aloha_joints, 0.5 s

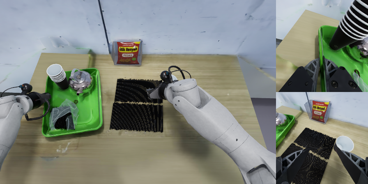R joints -53 -44 40 -103 78 50 -28, 525 -123 137, 58 28 -76, 40 -91 -2, 81. L joints 81 -48 -85 -73 -54 43 -3, 526 422 36, 66 -9 -74, 12 -97 23, 10. Camera 98 -47 832, 50 1 -87, 3 -100 0
[1.421, -0.841, -1.487, -1.269, -0.937, 0.750, -0.054, 0.12, -0.931, -0.760, 0.701, -1.795, 1.356, 0.874, -0.496, 0.99]

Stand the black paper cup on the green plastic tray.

[1.421, -0.841, -1.487, -1.269, -0.937, 0.750, -0.054, 0.00, -0.881, -0.615, 0.630, -1.735, 1.294, 0.786, -0.284, 1.00]
